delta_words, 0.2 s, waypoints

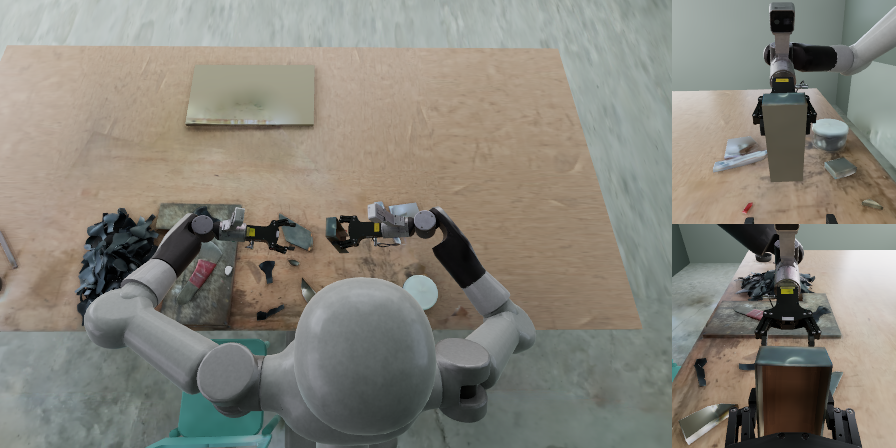R 21 978 333, -96 27 1, 1 0 100, 59. L -123 1021 333, 97 23 -1, 0 -1 -100, 69. Camera 1179, 2 94 34, 100 -2 0

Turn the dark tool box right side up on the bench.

R down 8 near 5 tipright 17 close 13 L left 63 up 10 away 1 ccw 1 tipleft 11 open 1
